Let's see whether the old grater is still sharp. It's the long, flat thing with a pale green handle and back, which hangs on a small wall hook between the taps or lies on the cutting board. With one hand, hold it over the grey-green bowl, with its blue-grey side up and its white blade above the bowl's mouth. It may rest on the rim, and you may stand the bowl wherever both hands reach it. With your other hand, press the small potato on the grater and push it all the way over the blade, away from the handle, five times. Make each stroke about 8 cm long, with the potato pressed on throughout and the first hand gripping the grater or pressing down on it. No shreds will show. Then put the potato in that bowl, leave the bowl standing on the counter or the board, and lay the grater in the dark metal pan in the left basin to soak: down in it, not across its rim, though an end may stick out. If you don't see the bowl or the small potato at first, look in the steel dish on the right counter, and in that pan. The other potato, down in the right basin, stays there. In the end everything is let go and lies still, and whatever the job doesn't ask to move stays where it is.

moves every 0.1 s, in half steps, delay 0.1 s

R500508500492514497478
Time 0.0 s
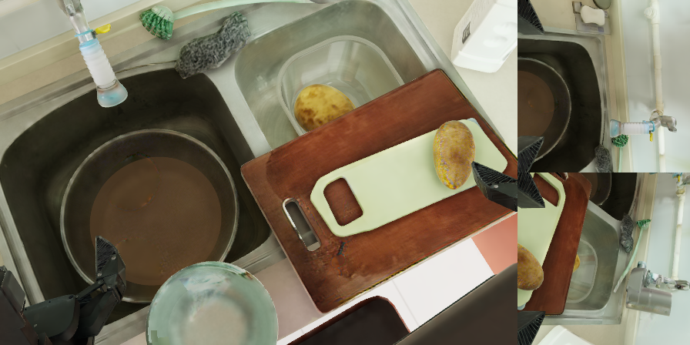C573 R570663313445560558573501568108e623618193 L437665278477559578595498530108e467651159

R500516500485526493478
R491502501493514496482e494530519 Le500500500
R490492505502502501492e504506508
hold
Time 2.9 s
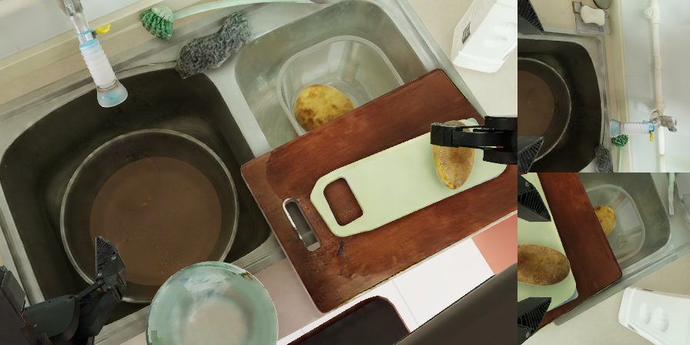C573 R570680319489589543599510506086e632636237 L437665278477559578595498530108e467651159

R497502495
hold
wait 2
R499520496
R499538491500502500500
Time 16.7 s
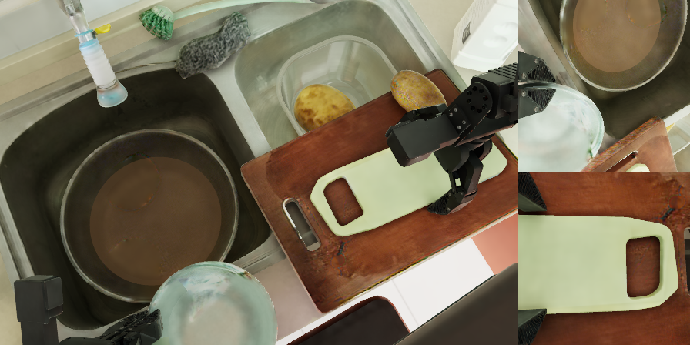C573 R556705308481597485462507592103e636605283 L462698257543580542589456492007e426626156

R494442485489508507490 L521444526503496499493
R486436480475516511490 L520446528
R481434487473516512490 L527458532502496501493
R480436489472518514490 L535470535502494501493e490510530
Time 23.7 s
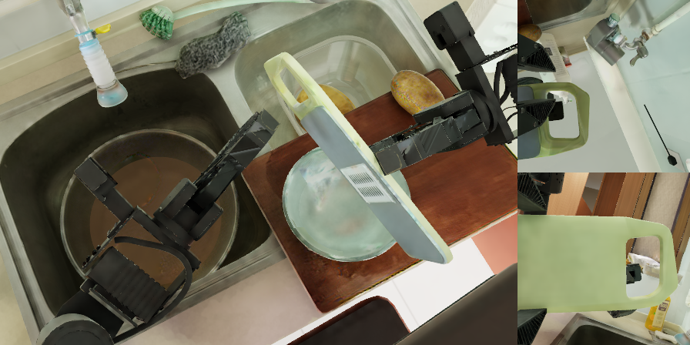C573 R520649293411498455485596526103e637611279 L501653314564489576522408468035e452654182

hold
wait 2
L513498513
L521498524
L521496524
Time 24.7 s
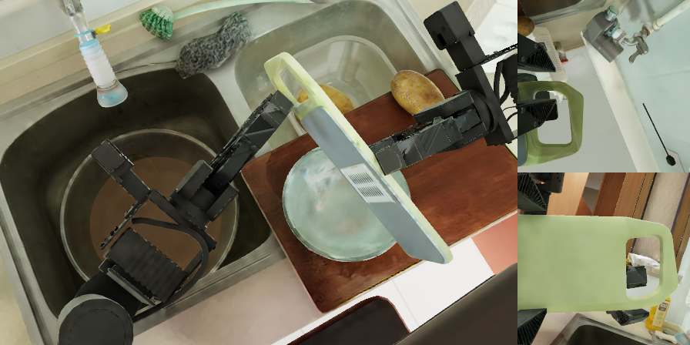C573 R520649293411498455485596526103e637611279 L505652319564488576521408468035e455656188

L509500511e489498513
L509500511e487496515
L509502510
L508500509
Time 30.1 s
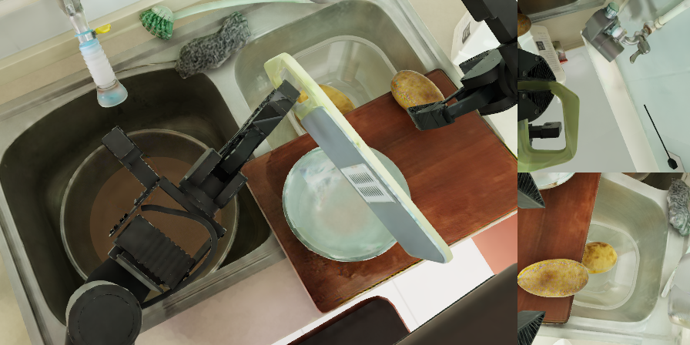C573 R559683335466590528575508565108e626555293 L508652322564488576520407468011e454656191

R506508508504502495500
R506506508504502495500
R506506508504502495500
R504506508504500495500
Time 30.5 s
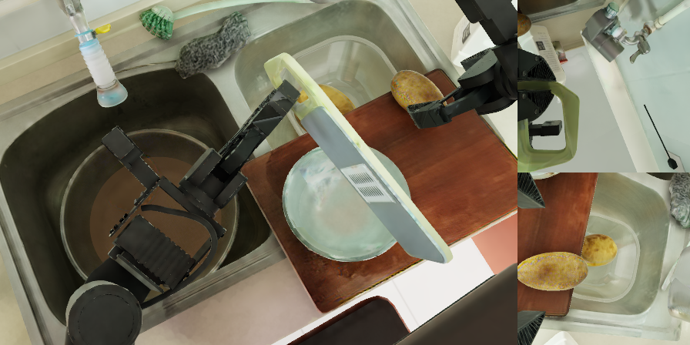C573 R560684336470590531577504564108e625556294 L508652322564488576520407468011e454656191

R503504505
hold
hold
hold
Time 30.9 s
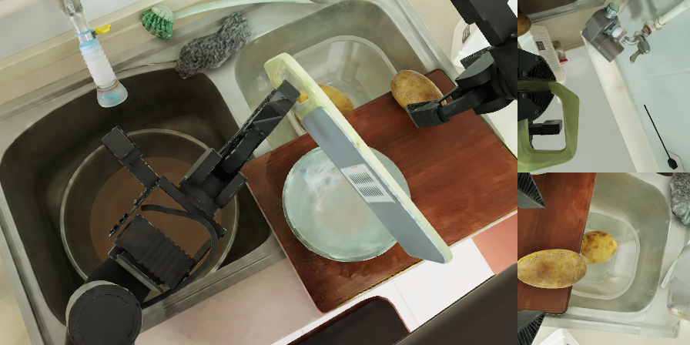C573 R561684337471590532577502564108e625557294 L508652322564488576520407468011e454656191

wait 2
R506512506499492502479
R512524515499484502479
R511538512500492500482
R500542506500500500492
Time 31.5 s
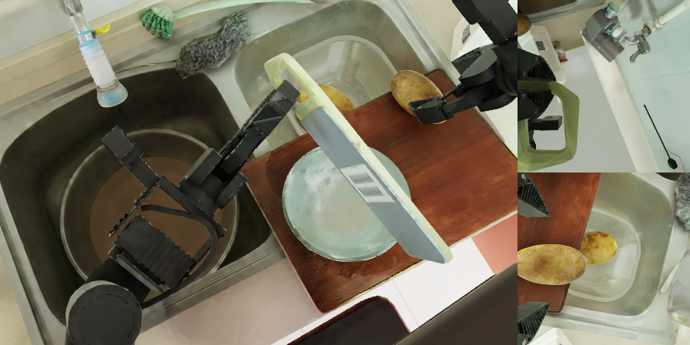C573 R562687339468590530572502569091e625559295 L508652322564488576520407468011e454656191

R494538500
R495530503
R495522503
R497518501
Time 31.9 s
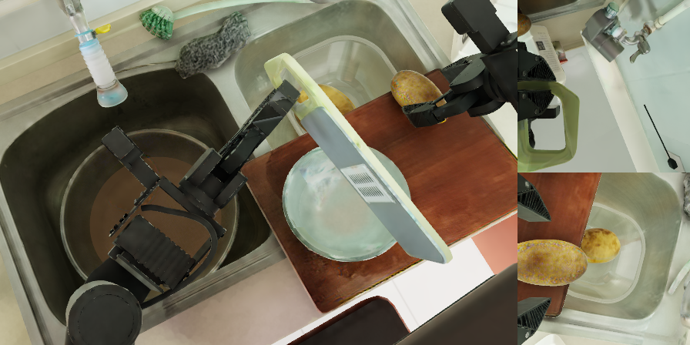C573 R561694340468590530572502569086e625565298 L508652322564488576520407468011e454656191

R497514501
R497512501
R497512501
R497512501
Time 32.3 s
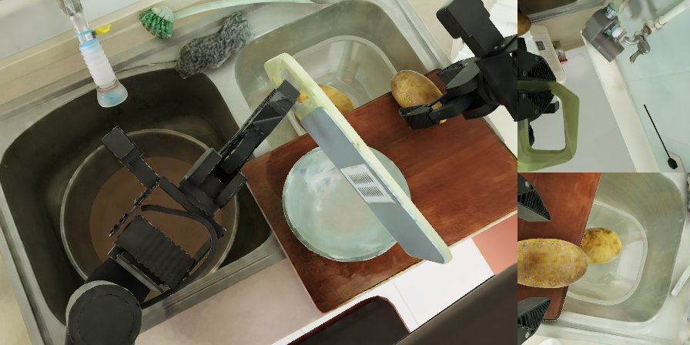C573 R561697340468590530572502569086e624568299 L508652322564488576520407468011e454656191

R497510501
R499508502
R499504502
hold
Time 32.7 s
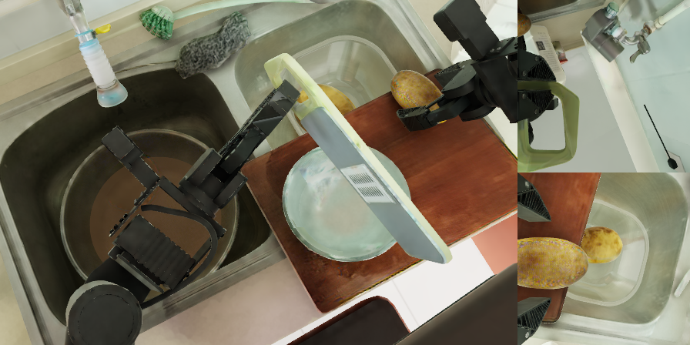C573 R561699341468590530572502569086e624569300 L508652322564488576520407468011e454656191

hold
hold
hold
R500500500500500500460
R500500500500500500460
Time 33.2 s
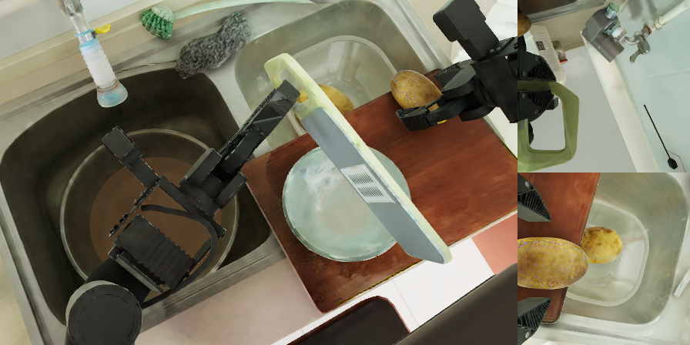C573 R560699341468590530572502569083e624569300 L508652322564488576520407468011e454656191

R500500500500500500460
R500500500500500500460
R500500500500500500460
R500500500500500500460
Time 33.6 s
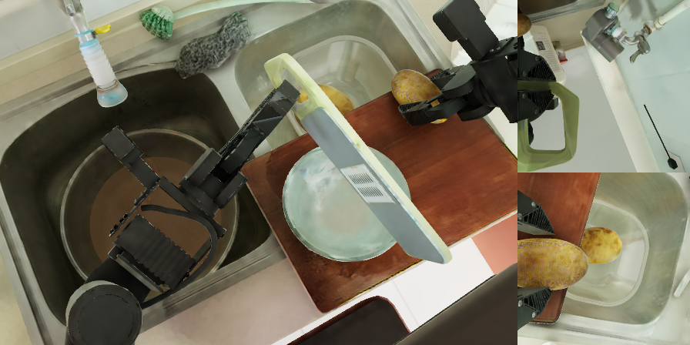C573 R560699341468590530572502569060e624569300 L508652322564488576520407468011e454656191

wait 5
R506476483500498500490 L489518490487496502490
R513452467500496500490 L477534480476492502490
R506448470 L480532477478494501490
R494456475501484504490 L479536474475492500490
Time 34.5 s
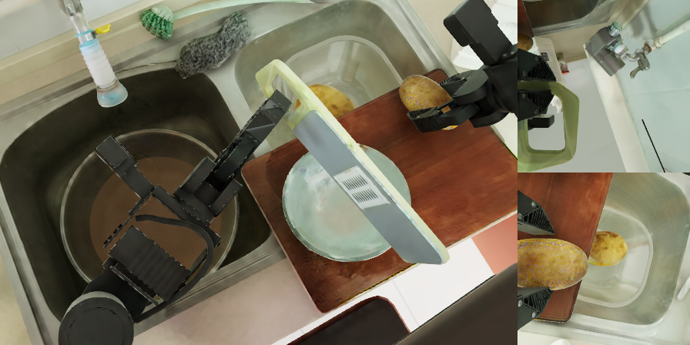C573 R563694336469590529571502570060e626565296 L505656320562497579523405479011e453656187

R486462468500470506490 L472544471468488502490
R484466465501466504490 L469550466465488503490
R484468465501466504490 L469546466466488501490
R482468465500466506490 L467546468466488501490
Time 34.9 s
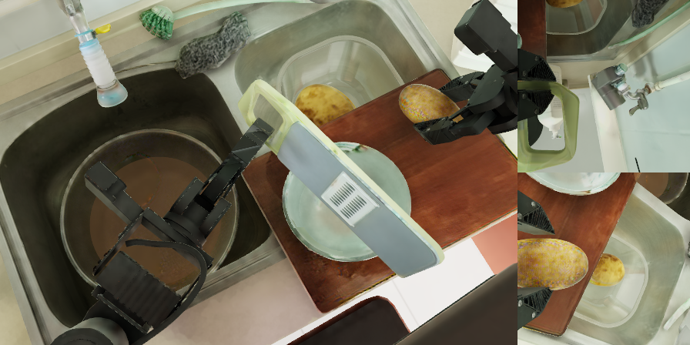C573 R560688330461589522558505582060e627558293 L500665315556515582525403501011e454655181

R485470463500466506490 L468548468466488501490
R485470463501466504490 L468548468466488501490
R485470463501466504490 L469546466466488501490
R483470463500466506490 L481526481480494502490
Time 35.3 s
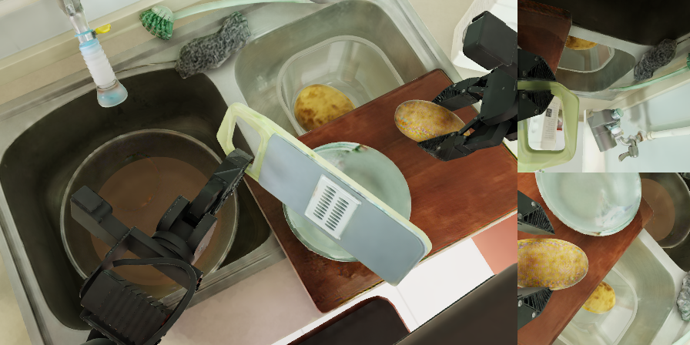C573 R557681320453588509531507595060e625551291 L492677307547540579524408532011e454654175

R483470463500466506490 L497504495
R490482480501482503490
R491484484501484503490
R489482475499478504490
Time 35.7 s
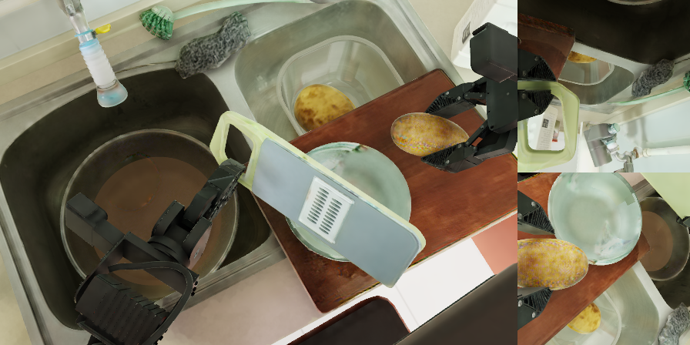C573 R554677314449586499512508599060e624547289 L490679306545544577524410537011e454654173

R489480477501480504490
R494488487501490503490
R494490487499490502490
R492490487499488502490
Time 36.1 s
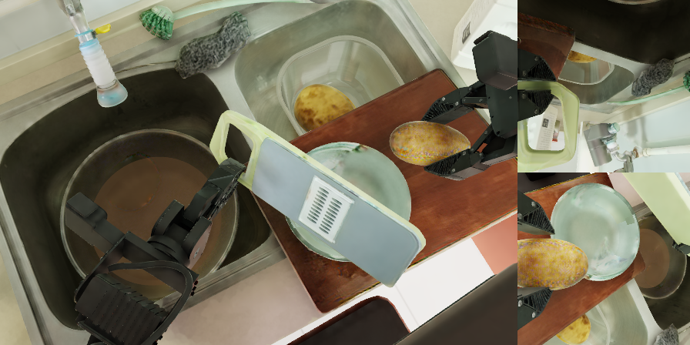C573 R553674310448585493500508600060e624545288 L490678306546544577524410537011e454654174

R493488489501490503490
R492490491501490503490
R495492490499492502490
R492492491499492502490
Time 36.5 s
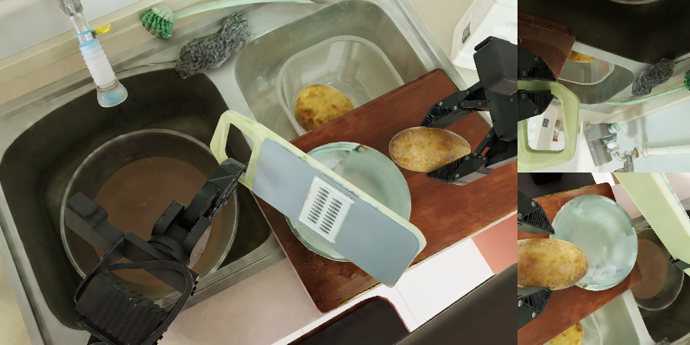C573 R552672308448585490493508599060e624545287 L490678306546544577524410537011e454654174

R494490492499492502490
R494492494501492503490
R496494499
hold
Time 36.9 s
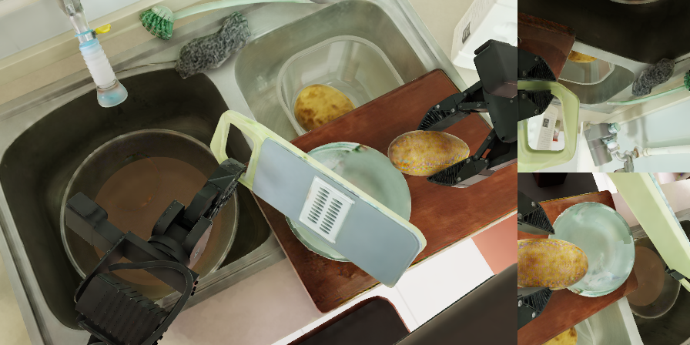C573 R551671307448584487488508599060e624544287 L491678306546544577524410537011e454654174

hold
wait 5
R486502497 L504508506496500507490
R470506494 L509516511492502516490
R463506492499500504490 L513514517492502518490
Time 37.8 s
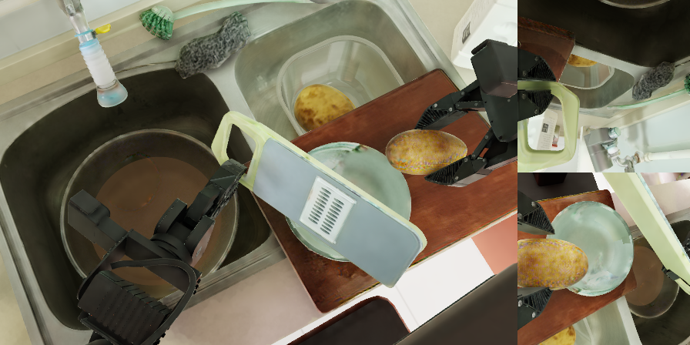C573 R551671307448584487487507599060e624544287 L491680306545547576527412539011e454654174

R463506492 L513514517492502516490
R465506492 L512522515483502520490
R463504492499500504490 L507534511473502523490
R463506492 L505520510473502523490
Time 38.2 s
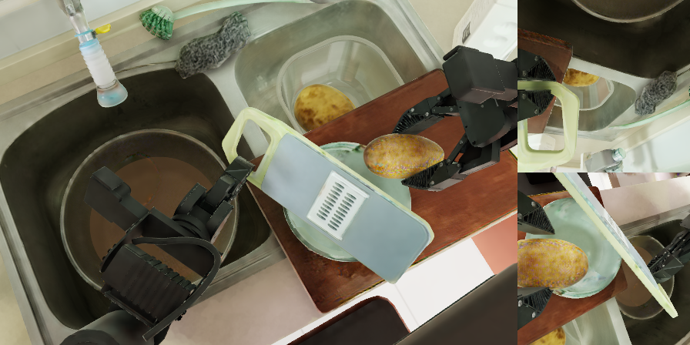C573 R542672306446583487487507599060e623548291 L493685308537563568541423548011e456656183

R465508492 L502510507471502522490
R463506492497500503490 L504500506471502522490
R460502488498500506490 L506498506471504522490e484492579
R459502490 L512498508472504520490e476484583
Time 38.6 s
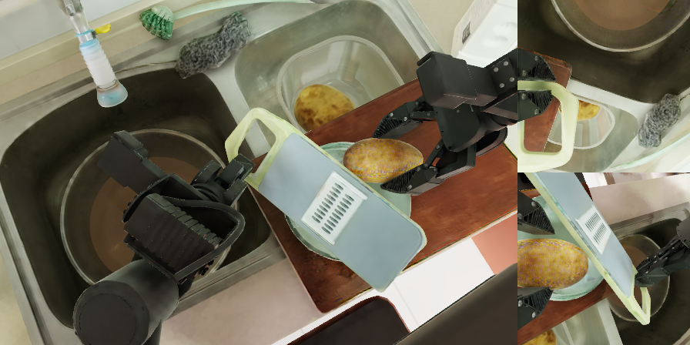C573 R537674305446583487488508599060e623552294 L492688308526581553553442562012e457657195

R458502486496498505490 L504500508473504523490
R456502485496498505490 L504504506471504522490
R459506490 L505504504471504522490
R463508492 L486506504472506533490e384360644
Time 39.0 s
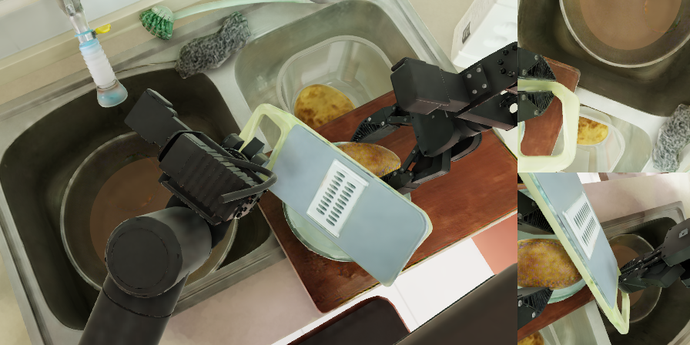C573 R530675304444582487488508599060e620556298 L495688308517593533560464571013e449651213

R461508491498500506490 L490504505473506531490e440358640
R451502490499498508490 L491504508471506528490
R446500490499498508490 L497506508472506526490
R446498490499498508490 L502502507484504516485e518426567
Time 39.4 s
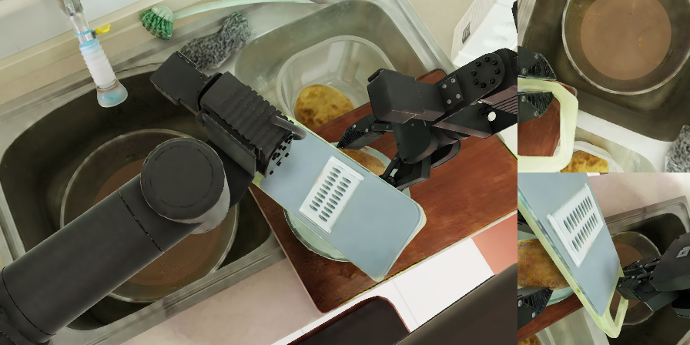C573 R525680304445583487489508599060e615560303 L493690308496600508566497575016e435624241

R444494492499498510490 L504502506498502506484e504456531
R456496494499498510490 L503502503502502501484
R468498494499498508490 L511502499
R476500496500500506490 L513502500
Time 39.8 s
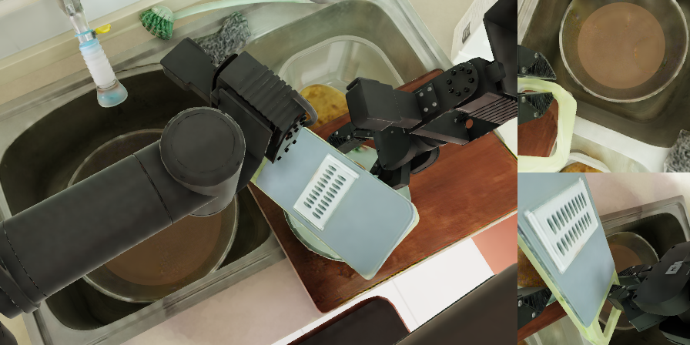C573 R520683302444582486488509599060e610562307 L492690309491599504567504574017e436614248

R480502496500500506490 L511502499e499464516
R493496489 L509502499e497456520
R501488484 L499496504
R509486480 L499498504
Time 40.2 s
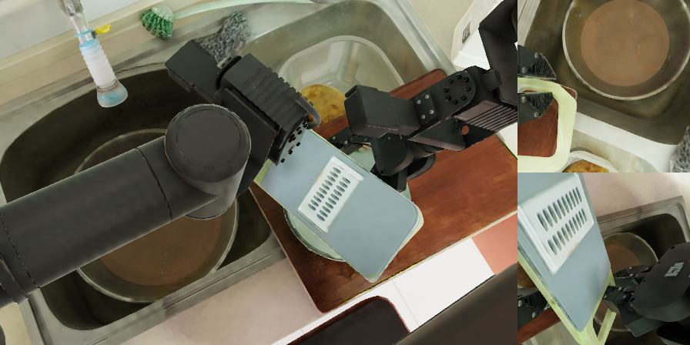C573 R520684301443581486488508599060e610564307 L494690308492600504568503573017e436609250

R514490477 L497502503
R516492478e536506481 L495502503e498468512
R518494479e536508481 L495500503e498466512
R518492479 L492496504
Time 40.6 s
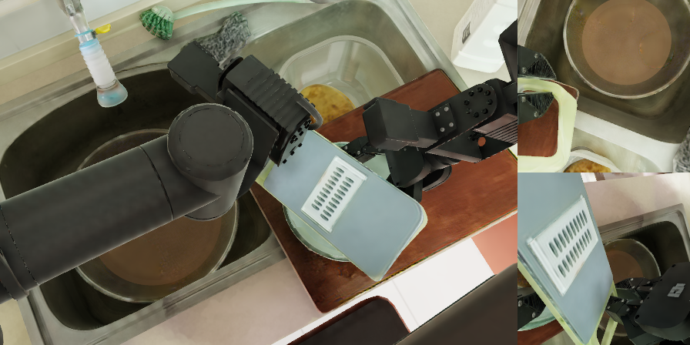C573 R523683297442580486487508599060e616565304 L494690308492600504568503573017e436608251

R520494479
R521496482
R522496480
R522496480
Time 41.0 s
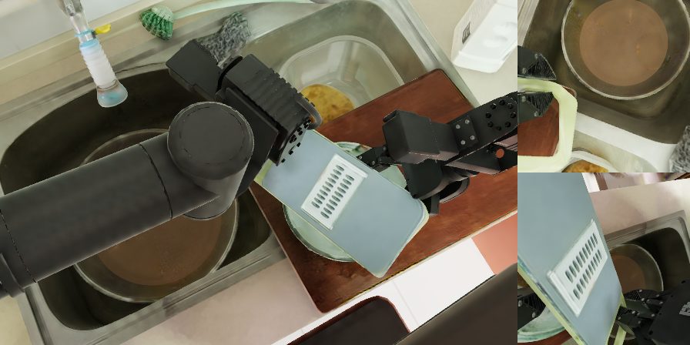C573 R528682293442580486487508599060e621565300 L493690308492600504568503573016e436606252

R522496480
R520494479 Le501488504
R520494479 Le501488504
R512478489
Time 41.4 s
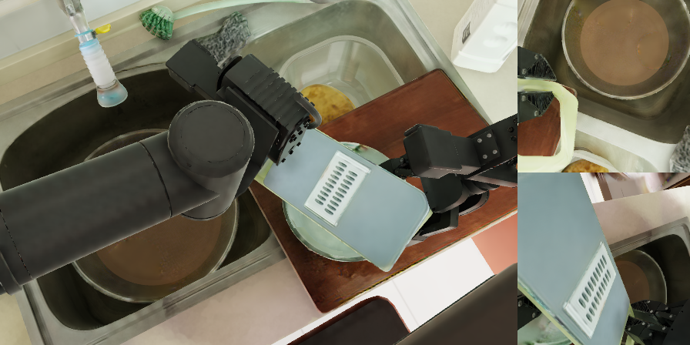C573 R532682289442580486487508599060e625563297 L494690308492600504568503574015e436605252

R503464497
R472468520e502492494
R447480539e498522512
R433482549503500505490
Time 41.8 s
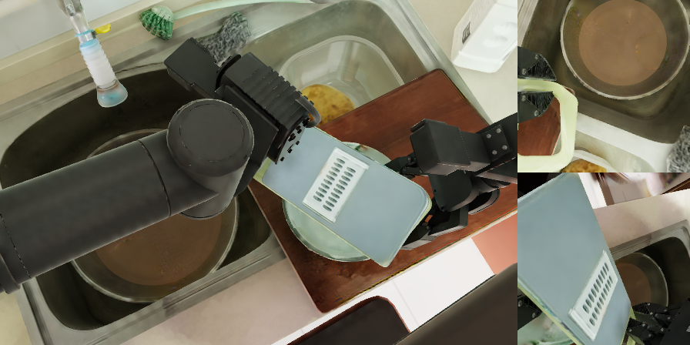C573 R532678290443581485488509599060e624559296 L493690309491600504567503574015e436604252

R437494544 L503500497
R439506543
R438506547 L508500496
R451506532503500505490 L514500496
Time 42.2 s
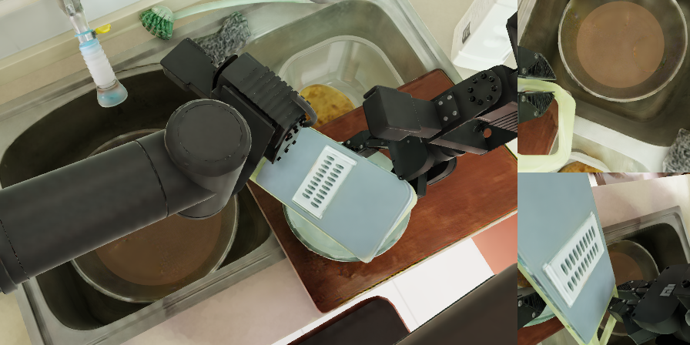C573 R522679299444582485487510599060e617563303 L492690309490599504567503574016e435604252

R465508518504500506490 L512500496
R477512507502500507490e492522510 L512500496
R485514499e500524506 L512500496
R501504492 L512500496
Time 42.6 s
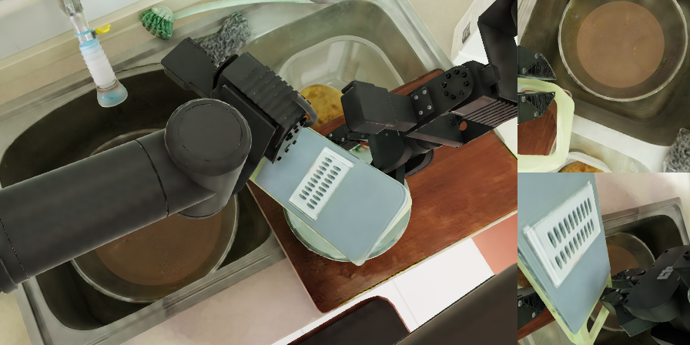C573 R518683302443581486487508599060e612565306 L492690309491599504567503574016e436604252

R511496485 L509500497
R517492480 L504500499
R518492479
R519494481
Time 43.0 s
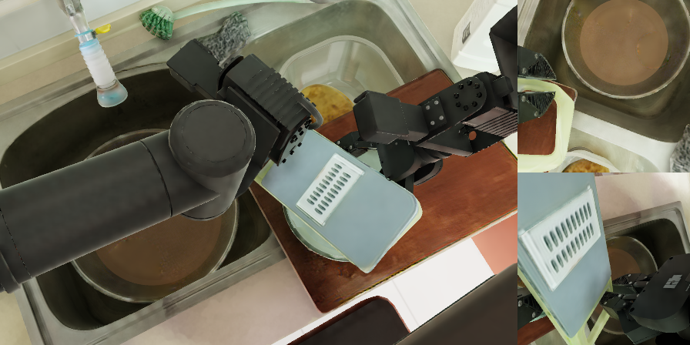C573 R521683299442580486487508599060e616567305 L494690308492600504568503573016e436604252

R519496481 L497500501
R522496480
R522496480
R522496480
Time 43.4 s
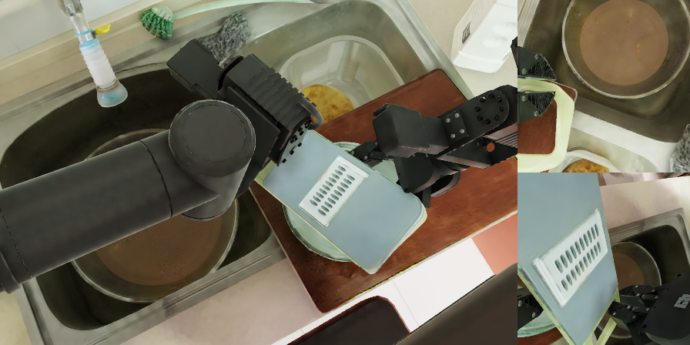C573 R526683295442580486487508599060e622567301 L494690308492600504568503573015e436604252

R522496480
R522494480e532506473
R522494480e530504474
R517494480
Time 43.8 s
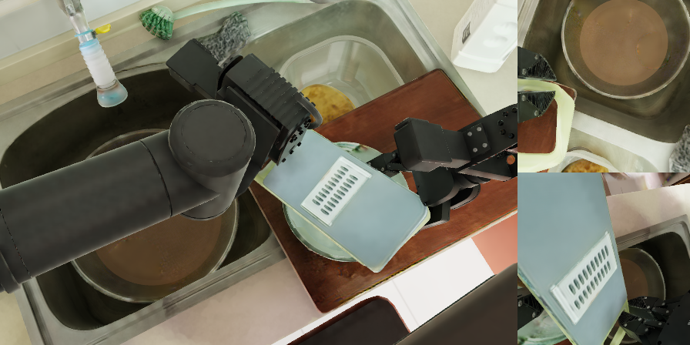C573 R531682291442580486487508599060e627567296 L494690308492600504568503573014e436604252

R519494481
R512486489
R503480499
R497478501
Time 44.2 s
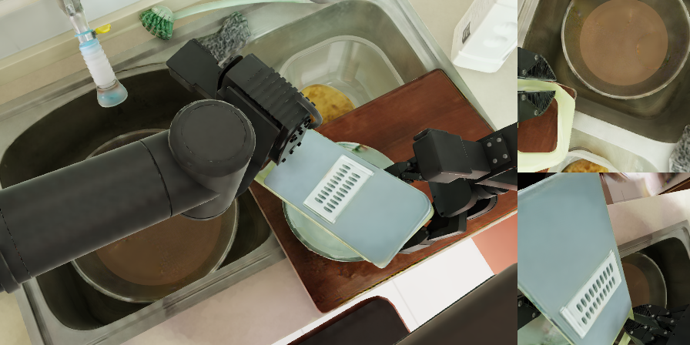C573 R534681288442580486487508599060e629564294 L494690308492600504568503573014e436604252

R496480499
R496484499
R496486499
R496486499
